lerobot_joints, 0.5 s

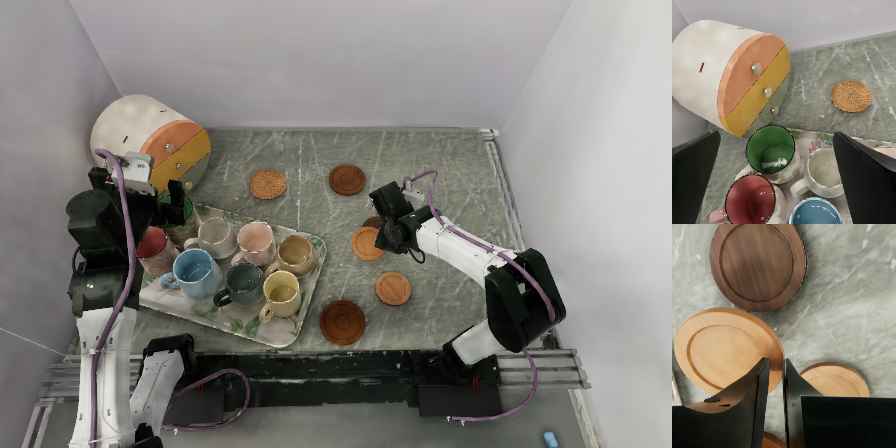R joints 31 87 55 -33 17 46, 293 -162 80, 51 -4 -86, -30 -94 -13, 10. L joints 8 41 53 -21 11 12, 283 320 332, 99 -5 -15, -8 -98 -16, 92. Camera -177 5 958, 51 -4 -86, -2 -100 4
{"right_j1.pos": 30.6, "right_j2.pos": 86.6, "right_j3.pos": 54.5, "right_j4.pos": -32.6, "right_j5.pos": 17.0, "right_j6.pos": 46.1, "right_grip.pos": 11, "left_j1.pos": 8.0, "left_j2.pos": 40.9, "left_j3.pos": 52.5, "left_j4.pos": -20.8, "left_j5.pos": 11.0, "left_j6.pos": 11.9, "left_grip.pos": 100}

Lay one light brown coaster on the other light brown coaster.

{"right_j1.pos": 28.7, "right_j2.pos": 66.8, "right_j3.pos": 38.6, "right_j4.pos": -36.8, "right_j5.pos": 12.2, "right_j6.pos": 47.4, "right_grip.pos": 0, "left_j1.pos": 8.0, "left_j2.pos": 40.9, "left_j3.pos": 52.5, "left_j4.pos": -20.8, "left_j5.pos": 11.0, "left_j6.pos": 11.9, "left_grip.pos": 100}
